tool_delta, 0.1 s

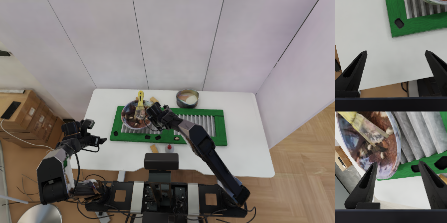R -106 925 506, -39 82 43, 64 57 -51, 68. L -392 870 388, 13 82 56, 97 0 -22, 96. Camera 1054, -2 85 53, 100 2 0

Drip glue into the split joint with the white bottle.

R489500434502510478518 L500500500500500500501
